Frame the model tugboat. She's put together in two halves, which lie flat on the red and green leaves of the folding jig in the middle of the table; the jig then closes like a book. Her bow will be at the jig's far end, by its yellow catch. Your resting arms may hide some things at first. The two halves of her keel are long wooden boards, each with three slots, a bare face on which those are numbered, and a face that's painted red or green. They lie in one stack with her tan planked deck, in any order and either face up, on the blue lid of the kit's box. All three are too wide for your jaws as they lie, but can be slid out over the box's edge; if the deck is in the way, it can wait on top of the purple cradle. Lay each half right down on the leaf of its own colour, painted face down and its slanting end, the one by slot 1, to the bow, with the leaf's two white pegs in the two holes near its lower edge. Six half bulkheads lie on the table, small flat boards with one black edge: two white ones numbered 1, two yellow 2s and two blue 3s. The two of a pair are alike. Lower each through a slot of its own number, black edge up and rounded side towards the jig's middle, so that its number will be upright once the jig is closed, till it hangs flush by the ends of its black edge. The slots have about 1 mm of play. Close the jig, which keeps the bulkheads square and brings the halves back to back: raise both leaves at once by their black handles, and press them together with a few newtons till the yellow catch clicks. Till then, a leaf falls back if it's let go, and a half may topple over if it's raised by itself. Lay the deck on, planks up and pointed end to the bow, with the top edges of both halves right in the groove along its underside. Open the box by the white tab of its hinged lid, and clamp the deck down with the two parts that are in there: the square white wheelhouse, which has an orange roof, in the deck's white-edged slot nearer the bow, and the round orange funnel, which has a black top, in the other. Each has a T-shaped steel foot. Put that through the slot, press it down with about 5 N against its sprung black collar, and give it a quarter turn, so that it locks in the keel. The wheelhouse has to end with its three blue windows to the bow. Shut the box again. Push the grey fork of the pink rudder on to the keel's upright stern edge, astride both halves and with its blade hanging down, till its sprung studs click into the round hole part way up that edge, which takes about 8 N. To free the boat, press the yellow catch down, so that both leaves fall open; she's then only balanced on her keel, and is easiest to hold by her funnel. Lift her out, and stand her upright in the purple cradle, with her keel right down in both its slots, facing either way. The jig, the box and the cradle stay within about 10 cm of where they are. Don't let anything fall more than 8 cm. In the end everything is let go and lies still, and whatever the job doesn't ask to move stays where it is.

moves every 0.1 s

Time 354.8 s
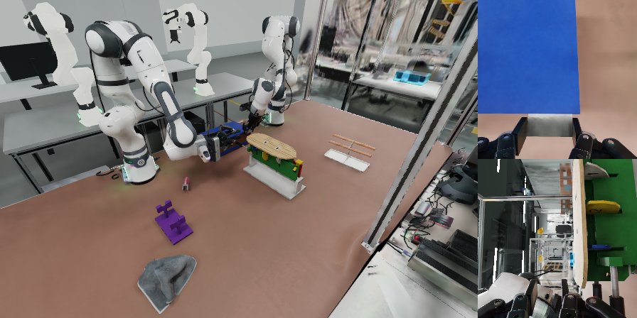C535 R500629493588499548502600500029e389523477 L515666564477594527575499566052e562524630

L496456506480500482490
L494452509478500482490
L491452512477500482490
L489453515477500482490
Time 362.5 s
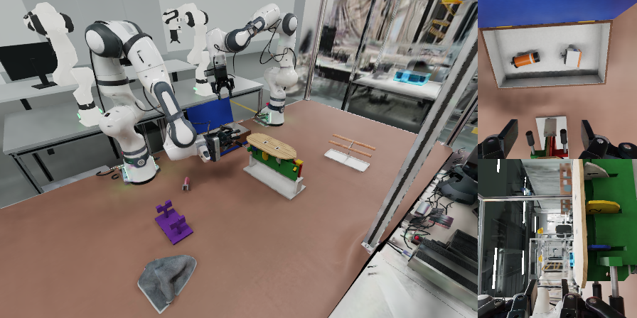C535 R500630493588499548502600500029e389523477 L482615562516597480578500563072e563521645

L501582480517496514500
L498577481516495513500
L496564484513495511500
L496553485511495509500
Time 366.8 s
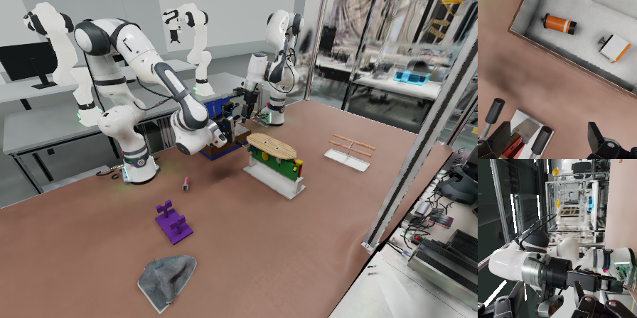C535 R499601504556489582507599508059e382522477 L512635537480597486527519594085e570521643

R482502539480462515500 L575475476494462521500
R485515541475463516500 L574476475495462522500
R491530548468465516500 L574476474497463522500
R497541552462467515500 L574476474498465523500
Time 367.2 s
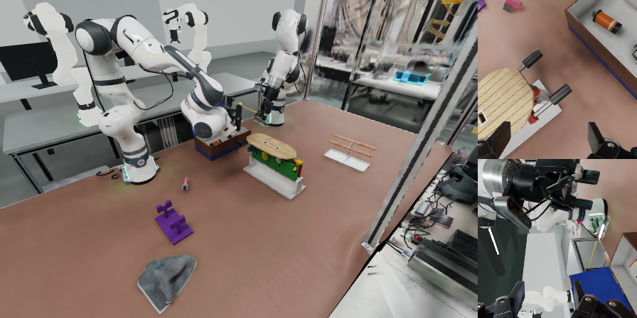C535 R491603517522516596495599485059e382521479 L533628528466590474485523596085e578521650

R506548555459469511500 L574476472499466523500
R512551556458471507500 L574476471500467524500e513501510
R518552557460472503500 L569477472500470523500
R521553557461473501500 L564477473501473522500
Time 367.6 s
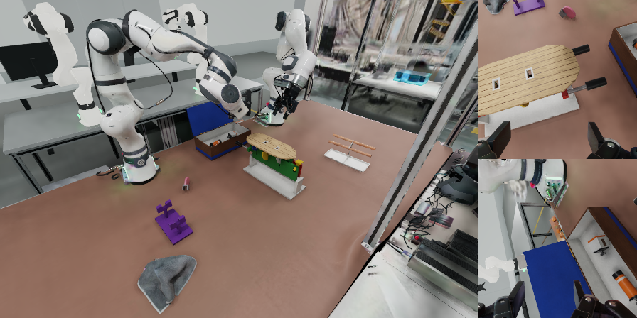C535 R489613536493554584500584446059e386522483 L554621520455581461450513586085e582521652

R523553558463474499500 L553480477502478518500
R524553559464475497500 L546483479502482516500
R522553559465475497500 L534489483501486511500
R519554559465475496500 L527495486502489508500
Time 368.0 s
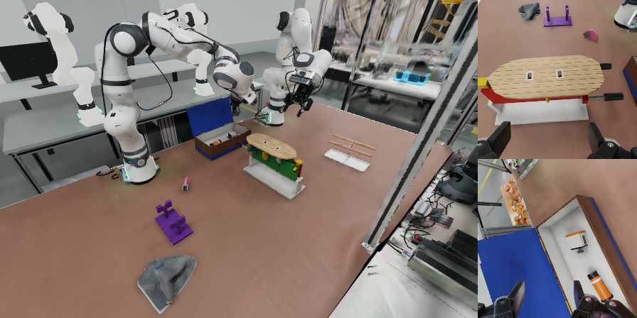C535 R490626554477581555521559422059e397526490 L566615515449573454435502576085e584521652

R516557555464476496500 L518501490502493504500
R515560551462477495500 L513504492502495502500
R515559542462480495500 L511505494501496500500
R515557536463482494500e552546549 L510506495501497500500
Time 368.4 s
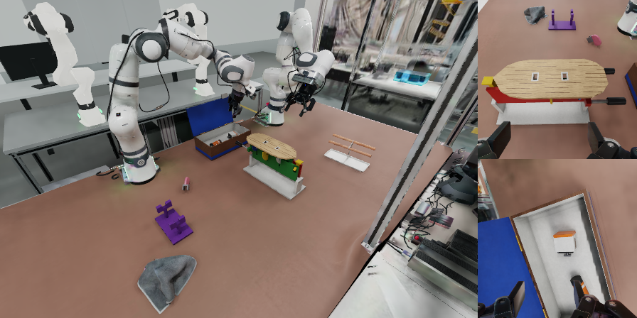C535 R488639569473595515544526414059e408532501 L567614514448572453433500574085e584521652

R515553524469486495500e545544544 L510506496501497499500
R516549515475490496500 L510505496501497499500
R517548505483494497500 L509505496
R517548499488497498500 L507503496
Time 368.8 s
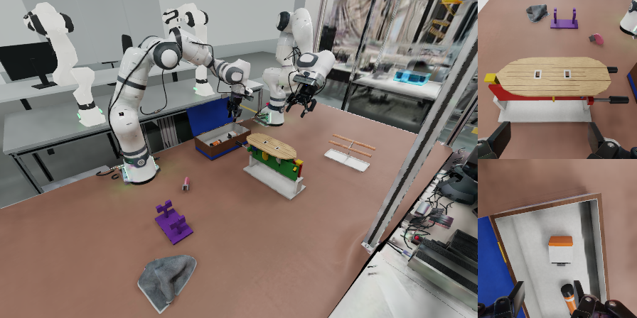C535 R487651576476597492554506416059e416540510 L569615513449572453431500573085e584521651

R515548495492499499500 L504502497
R515549495494500498500 L501501498
R515544496496500497500
R514540497496500497500
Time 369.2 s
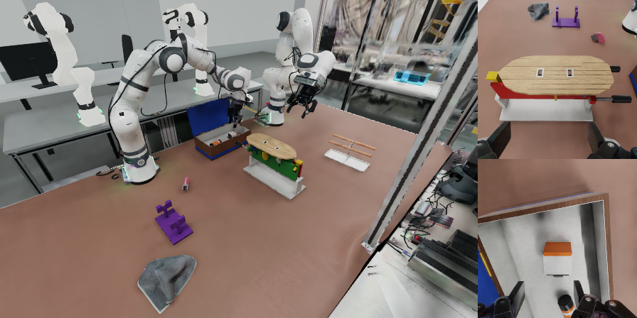C535 R488661575475596490554505416059e419544512 L570616513450572453431500572085e584521650

R512530496496500497500
R511522496496499497500
R511517496496499497500
R511514496496499497500 L498499501
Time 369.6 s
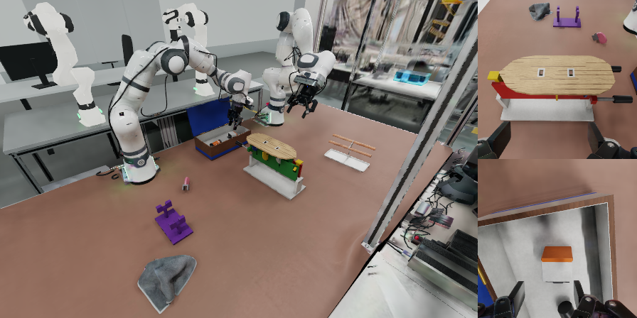C535 R488664575475596490554505416059e421546513 L570616512450572452431500572085e584521650

R511514496496499497500 L498499501
R511514496496499497500 L498499501
R509514497496500497500 L498500501
R507511500497500498500 L499500501
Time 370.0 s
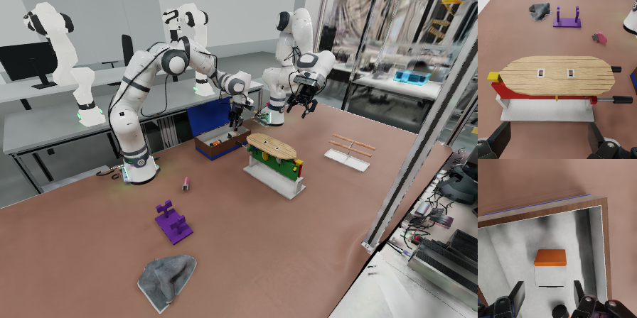C535 R489667574477597487554501416059e421547514 L570615512450572452431500572085e584521650

R505507502
R504502502
R503498501
R501497500
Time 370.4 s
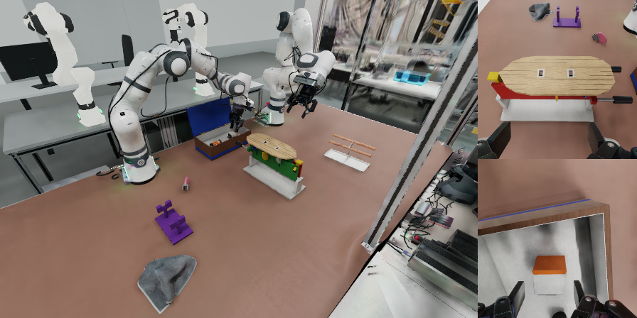C535 R491669575478597486554500416059e422548515 L570615512450572452431500572085e584521650

R500497499
R498498498
R497498498
R497499498
R497499498
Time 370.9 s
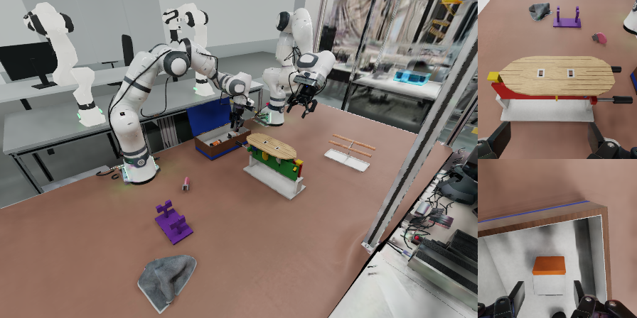C535 R491668575479597486554500416059e422548515 L570615512450572452431500572085e584521650

R497499498
R498499498
R498499499
R499499499
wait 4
R498506499
R496513499
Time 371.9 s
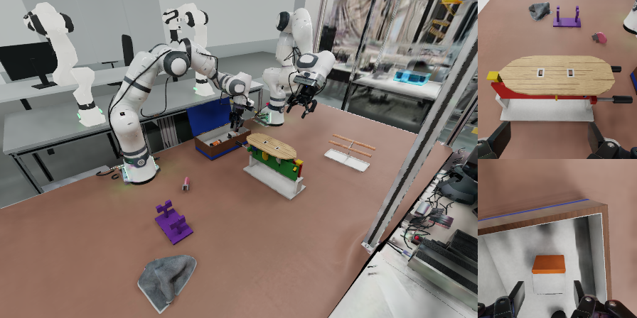C535 R491668574478596485554500416059e422549515 L570616512450573452431500572085e584521650

R495521499500501500500
R495527499
R497530501
R499529501
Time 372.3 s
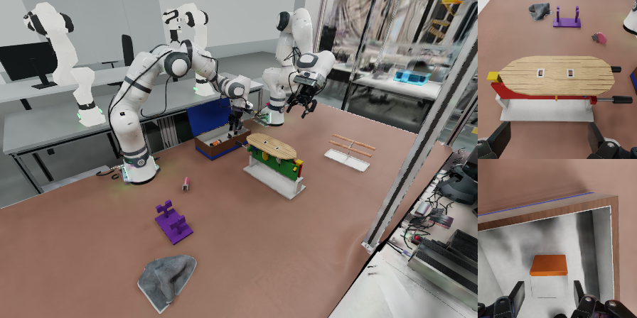C535 R489673573477596485554500416059e423549515 L569616512450572452431500572085e584521650

R501522501
R502515502
R503510502
R503507502
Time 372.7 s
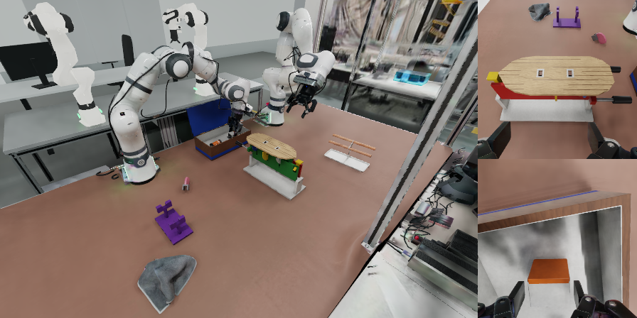C535 R488676573476596485554500416059e424551516 L569615513450572452431500572085e584521650

R503507502
R503507502
R502507501
R501506500
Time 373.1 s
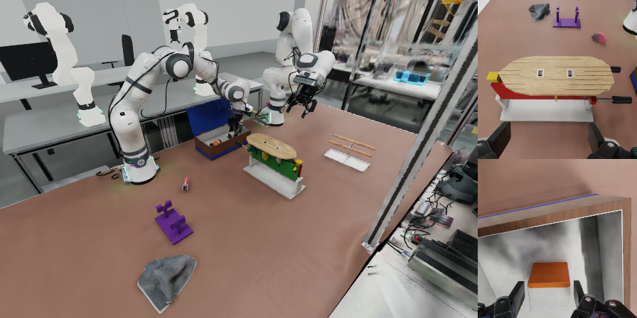C535 R489677574478596486554500416059e424551516 L569615513450572452431500572085e584521650

R501504500
hold
hold
hold
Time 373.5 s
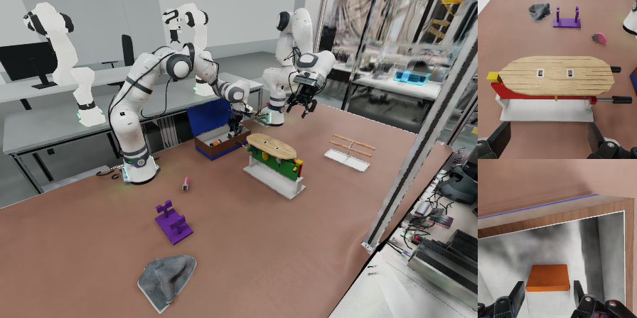C535 R489678574478597486554500416059e424551516 L569615513450572452431500572085e584521650

hold
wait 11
R500499500500500501475
R499499500500500501475
R499499499500500501477
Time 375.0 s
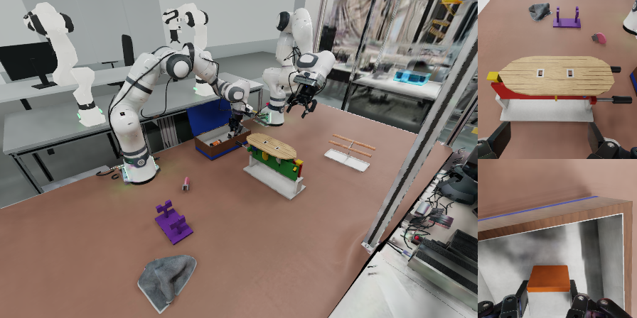C535 R489678574478597486554500416047e424551516 L569615513450572452431500572085e584521650

R498500499500500501487
R498500499500500501487
R498500499500500501487
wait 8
R499491500
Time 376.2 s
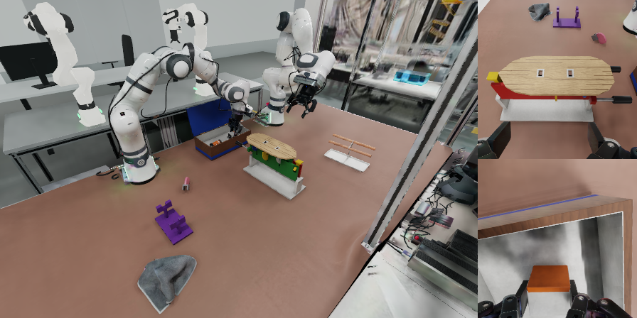C535 R489678574478596486554500416047e424551516 L569615513450572452431500572085e584521650

R499483500
R500466501
R501450502
R502437499500502498490
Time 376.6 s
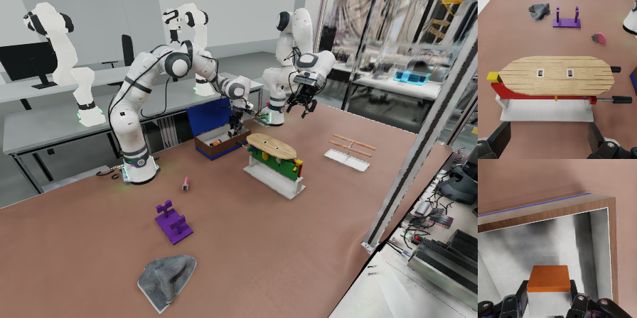C535 R490671573478596484554498416047e422549515 L569615513450572452431500572085e584521650

R503430496500503497490
R508432484496507492490
R514436473493511488490
R522441458488515483490
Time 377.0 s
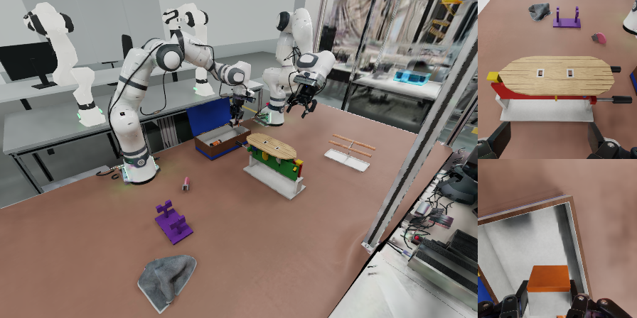C535 R493651569483597482547492412047e416541512 L569615513450572452431500572085e584521650

R528444447485518479490
R529446442483519476490
R528446441483519474490
R527446441485519472490
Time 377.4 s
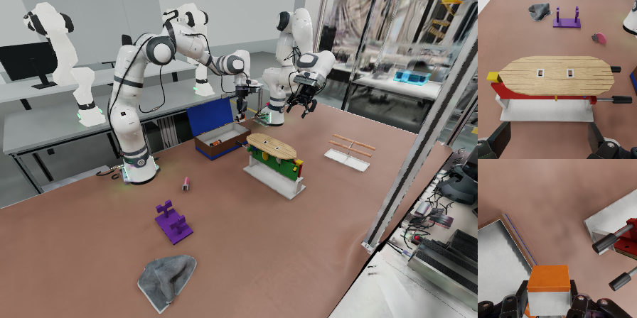C535 R504635552500594467525468409047e410536508 L569615513450572452431500572085e584521650

R527446441486519471490
R527450439487519469490
R528454438488518468490
R530463437490517466490
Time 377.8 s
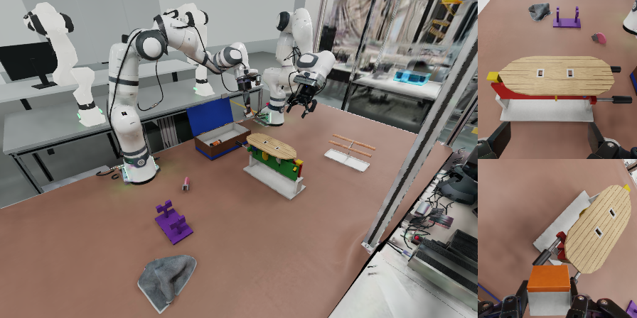C535 R515619534518585451494452413047e404531504 L569615513450572452431500572085e584521650

R532471437491516464490
R534483437493515462490
R534491437495513461490
R534502438497511460490
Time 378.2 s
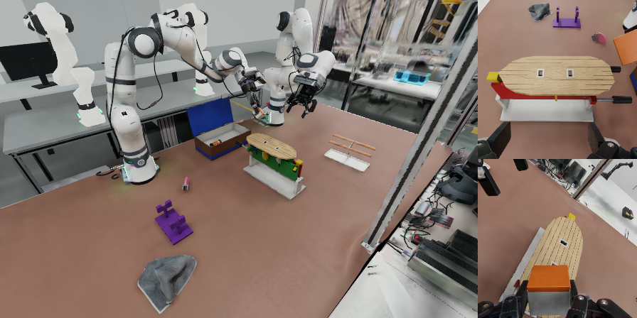C535 R527612513538568438459452422047e401529501 L569615513450572452431500572085e584521650

R533508439498509460490
R532514441500507460490
R532517442501505461490
R532519448502503464490
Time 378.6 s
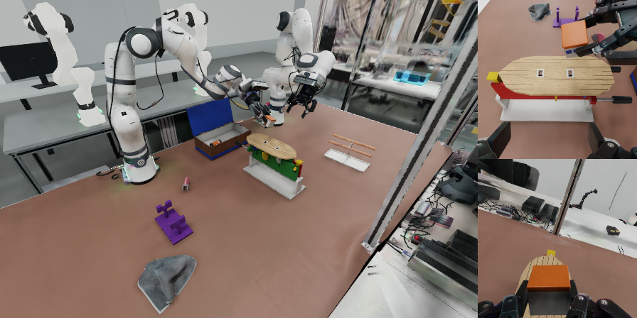C535 R537614492555546430434473430047e402529498 L569615513450572452431500572085e584521650

R532521454503501467490
R528522466503500474490e525512498
R524524475503499479490e525513499
R517528487502498486490
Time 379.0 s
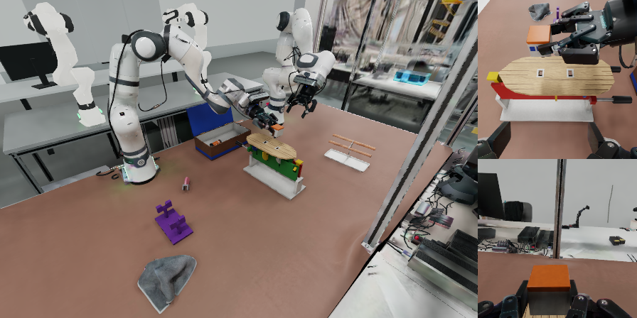C535 R544619478563530428426493433047e408532498 L569615513450572452431500572085e584521650

R512531496502498491490
R508529504501497495490
R507527508500497497490
R507518508500497498490
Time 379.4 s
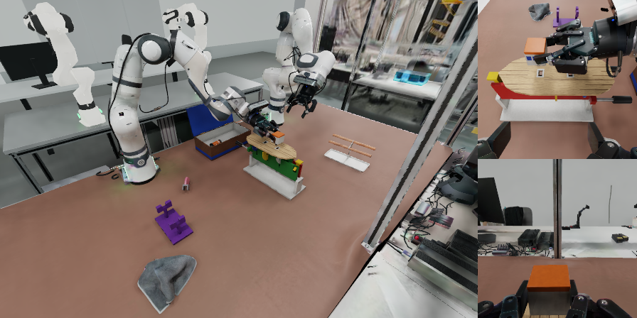C535 R545627476564527428426498433047e413535499 L569615513450572452431500572085e584521650

R507511507500497499490
R507505507500497499490
R507502507500497499490
R507502507500497499490
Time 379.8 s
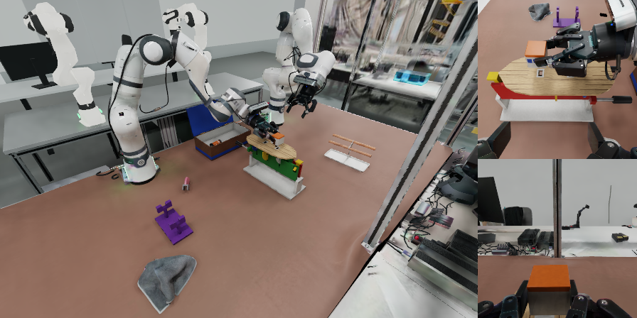C535 R545628477564526428426498433047e414536500 L569615513450572452431500572085e584521650

R506503507500497499490
R505504506
R504505504
R503504501
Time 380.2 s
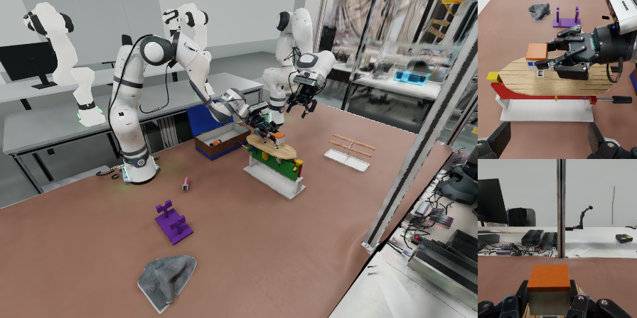C535 R546628478566526430427499431047e414536500 L569615513450572452431500572085e584521650

R502502500
hold
hold
hold
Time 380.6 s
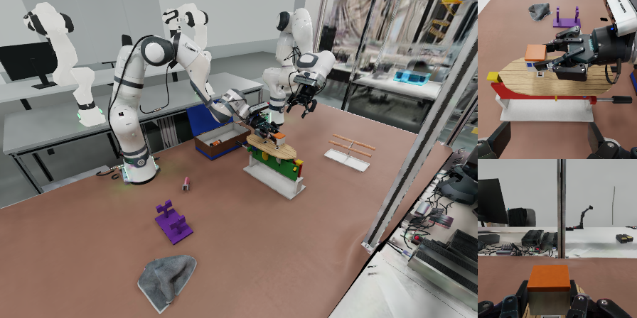C535 R547629478566525430427499431047e415536500 L569615513450572452431500572085e584521650

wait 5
R499504501
R499508502500500501490
R499508502
R499507502
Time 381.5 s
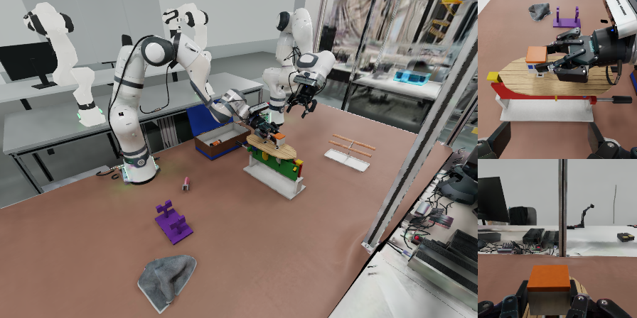C535 R547630479567526430428499431047e415536500 L569615513450572452431500572085e584521650

R499505501
R500504501
R500502500
hold
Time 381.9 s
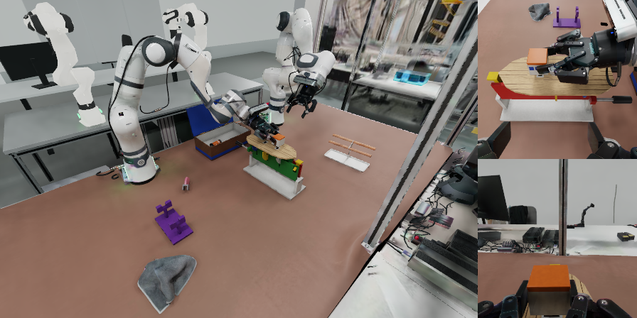C535 R547631479566527430428498431047e415537500 L569615513450572452431500572085e584521650

hold
R501502500
R501503500
R501505500
R501505500
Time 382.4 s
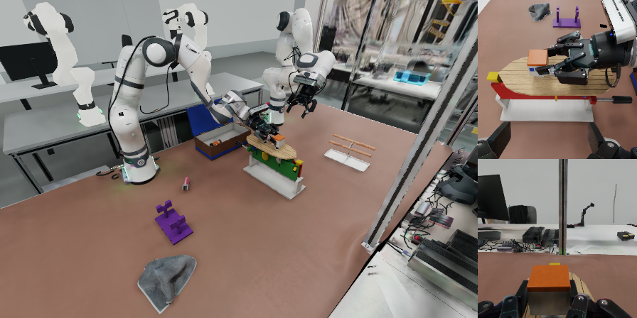C535 R547632479566527430428498431047e416537500 L569615513450572452431500572085e584521650

R501506500
R501506500
R500508500
R500510500
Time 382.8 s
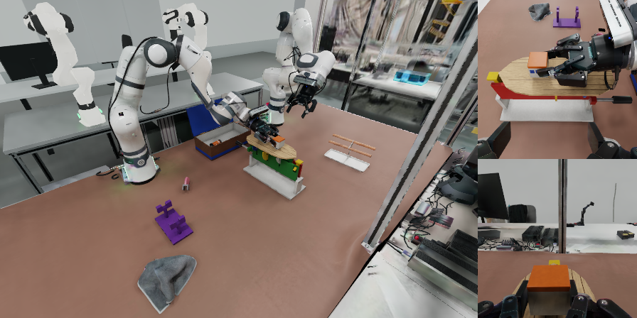C535 R547634479566527430428498431047e417538501 L569615513450572452431500572085e584521650

R501507501
R501504501
hold
hold
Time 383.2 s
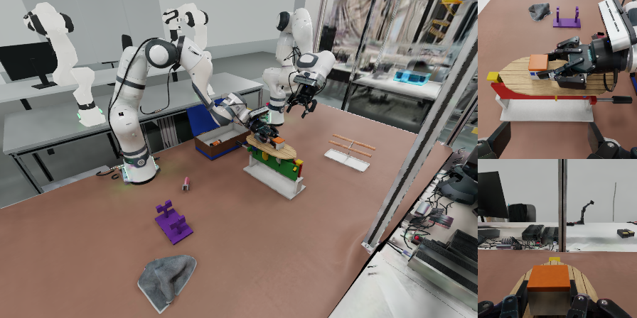C535 R547635479566527430428499431047e418539501 L569615513450572452431500572085e584521650

hold
hold
R500500500499500500527 L497499495502500498500
R500500500499500500527 L493499491505500496500
R500500500500500500527 L486498480509500491500
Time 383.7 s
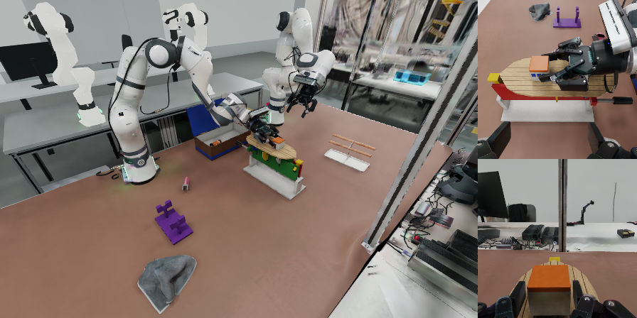C535 R547636479566527430428498431063e418539501 L569615512451573453431501572085e583521649

R500499500500500500517 L480499471514500486500
R495494505500500500505 L471499458520500481500
R491489510 L466501448524500477500
R483482517 L465502440526499475500
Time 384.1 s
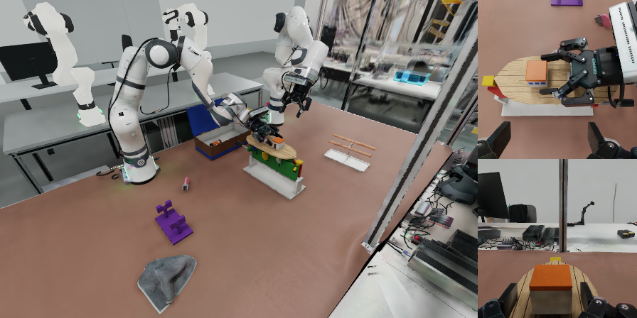C535 R547635480566526430428498431074e417539502 L560611503465587467432500573085e577522638

R476476523 L467504435527498473500
R469473524500501503500 L472506438525498474500
R462474522499502507500 L476506441523498475500
R456478521495504518500 L484512450518498479483
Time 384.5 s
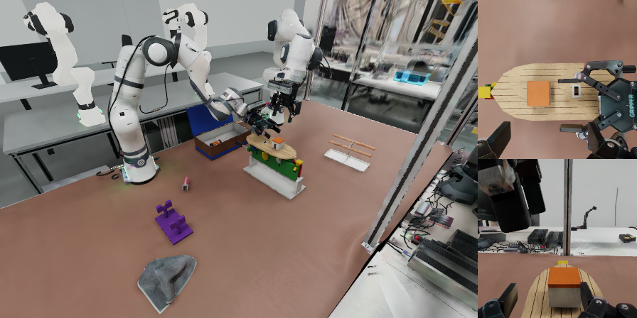C535 R544629489567525430428497430074e414536503 L548611488485598489432498573085e565530615

R453481520492505528500 L490516458515498482483
R448482525488505539500 L498526471510498486484
R445481531487505546500 L503532481507498489500
R445481537488503551500 L507530490505497492500
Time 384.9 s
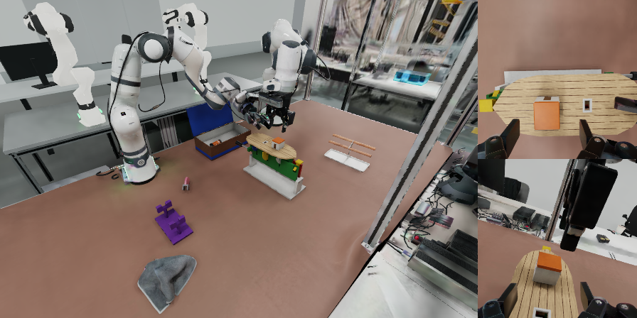C535 R531624497551537422432462437074e408533504 L544618479496600498432499574069e558540599

R446481541490502554500 L509525498504497495500
R447484543494499556500 L510514501503497496500
R447487543498497557500 L510506501502497496500
R448493545503494557469 L510502501501497497500
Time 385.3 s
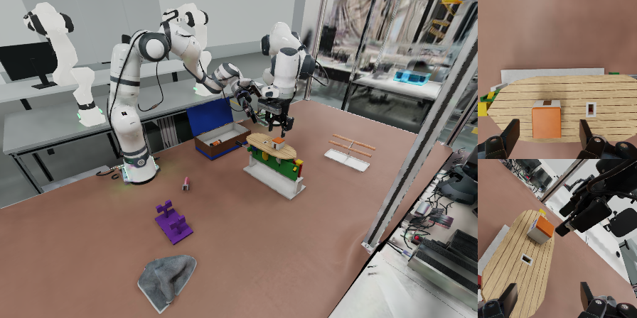C535 R516619509527551418463427442073e406533506 L544623478497600500432498574069e557543597

R448498546506493556469 L510501501501497497500e506500498
R450511549510490554470 L510502501501497497500
R451522550513488552486 L510502501501498497500
R452535551517486549500 L508501502
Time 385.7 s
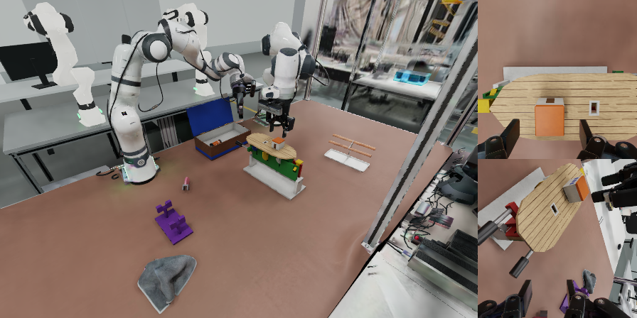C535 R500620522504565424510424436042e407534509 L546623478499600500431500573069e558543596

R452542550520485546500 L505500502
R453546548522484543500 L502499502
R452547547524483540500 L499499502
R453549548527481535500 L499499502
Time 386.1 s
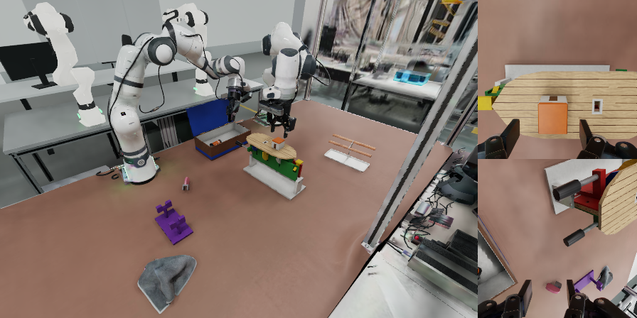C535 R487634536485576436548449429042e410537510 L546623478500600500431500572069e558543596

R454550550529479531500 L499499503
R454549546529479526500 L500499502
R454546541528480522500e498493485
R459542532524483517500e498494486
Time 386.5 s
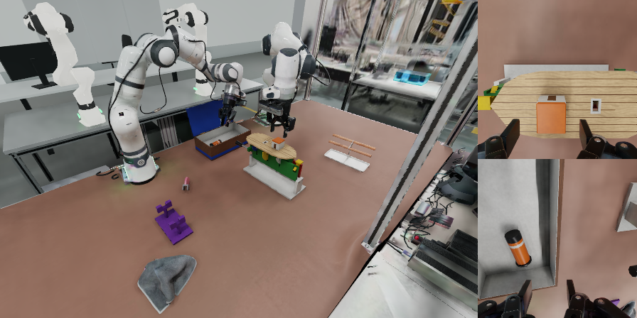C535 R476649549476585452572482432042e412538509 L546623478500600500431500572069e558543596

R464539524520486513500
R473538514515491509500
R478538509511494507500
R482538505508497505500
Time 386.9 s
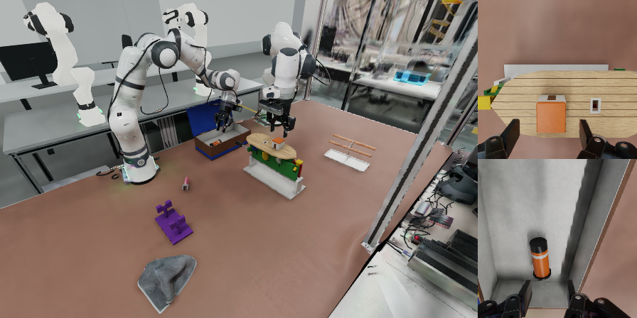C535 R470660553474588459579495439042e414538508 L546623478500600500431500572069e558543596

R485539503506499504500
R488534502505500503500
R490528501505500503500
R493517500504500502500
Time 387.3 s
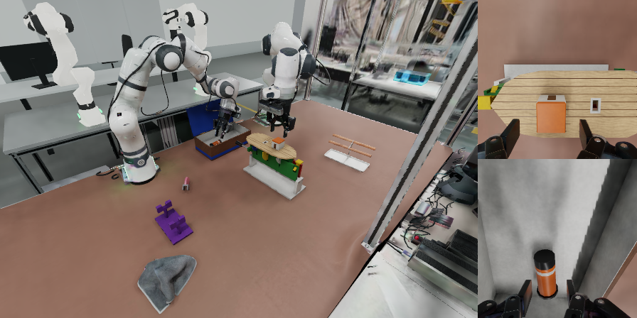C535 R467670553472588461579498439042e417541508 L546623478500600500431500572069e558543596

R495508500503500501500
R496502500503500500500
R497499501503500500500
R497499501503500500500
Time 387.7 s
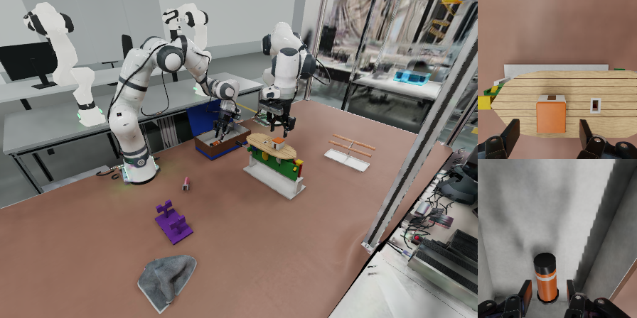C535 R467672553471588461579499439042e418541509 L546623478500600500431500572069e558543596

R496499500
R496499500
R495498499
R495497499
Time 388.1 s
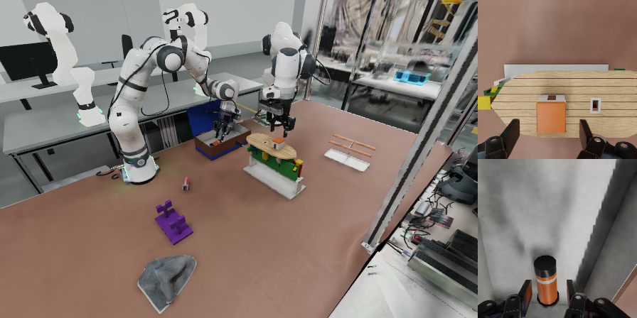C535 R467672553472588463579500439042e418541508 L546623478500600500431500572069e558543596

R496495499
R497495499
R498496500
hold
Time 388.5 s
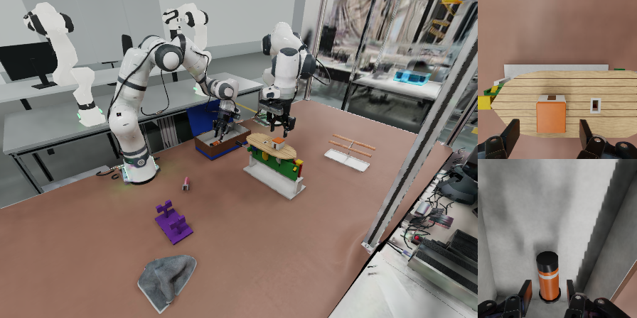C535 R466671553471589464579500439042e417540508 L546623478500600500431500572069e558543596

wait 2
R501502500
R501502501
R501502501
R501502501
R501502501
R501502501
R501502501
R501502501
R501502501
R501502501
R501502501 L501507501
L502514502
L502521502
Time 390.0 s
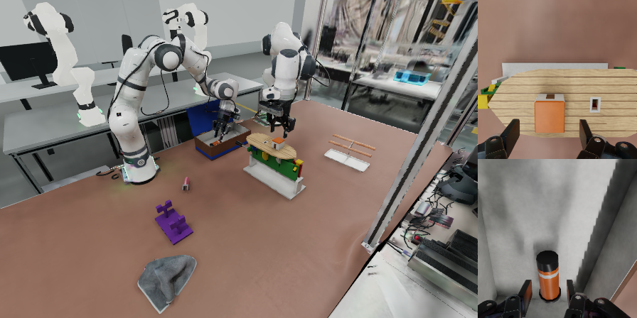C535 R466671553471589464579501439042e416540508 L547625479500600502431499572069e558543596

L502526501
L501526498
R501499501 L500525497
R501499501 L498522496
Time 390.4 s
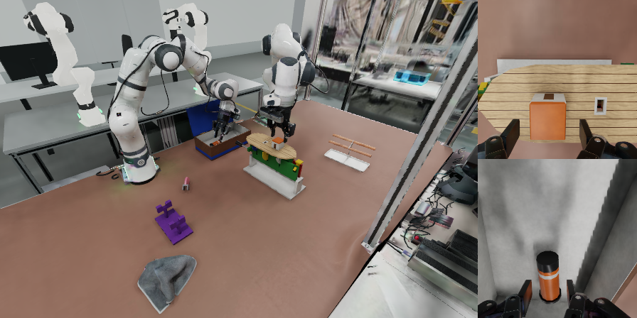C535 R466672553471589464579501439042e417540508 L548632481501600502430499572069e558543596

R501499501 L497520495
R501499501 L496514494
R501499501 L495509493
L494505492
